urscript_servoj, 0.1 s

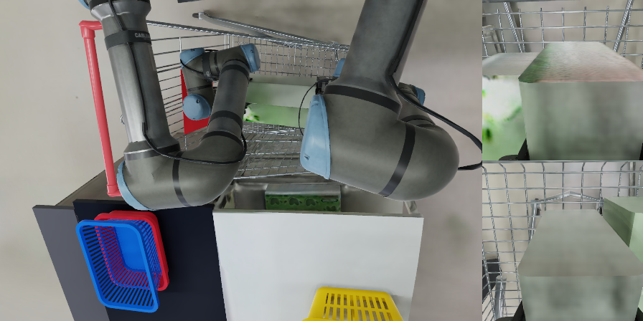R joints -290 -157 -116 6 79 -104, -393 53 -304, 0 16 -99, -99 11 1, 78. L joints 98 -168 -129 34 107 105, -368 287 -325, -5 -28 -96, 99 -12 -2, 78. Camera -123 3 872, -38 25 -89, -10 -97 -23
servoj([-5.0595, -2.7397, -2.0264, 0.0977, 1.3835, -1.8103]) # right
rq_move(28) # right
servoj([1.7094, -2.9365, -2.2519, 0.5905, 1.8618, 1.8384]) # left
rq_move(28) # left

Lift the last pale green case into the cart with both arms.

servoj([-5.0590, -2.7419, -2.0299, 0.0994, 1.3843, -1.8095]) # right
rq_move(144) # right
servoj([1.7108, -2.9362, -2.2581, 0.5875, 1.8612, 1.8360]) # left
rq_move(145) # left
